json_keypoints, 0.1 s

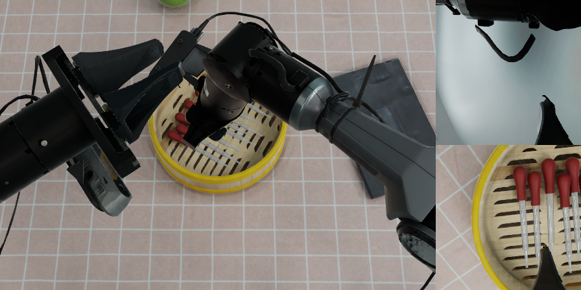R 302 19 133, 14 15 -98, 80 -60 2, 38. L 228 63 419, 54 -84 3, 83 53 -18, 28. Camera -14 6 865, 35 1 -94, -3 -100 -2
{"right": {"points": [285.9, 0.8, 250.9, 279.1, 36.6, 133.0, 325.3, 1.7, 133.9]}, "left": {"points": [163.1, 163.9, 415.0, 248.1, 75.8, 414.2, 207.9, 50.3, 423.2]}}

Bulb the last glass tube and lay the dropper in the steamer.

{"right": {"points": [291.9, -52.5, 291.6, 294.8, -9.6, 175.5, 339.2, -50.9, 177.2]}, "left": {"points": [163.1, 163.9, 415.0, 248.5, 76.0, 414.2, 207.4, 50.0, 423.3]}}
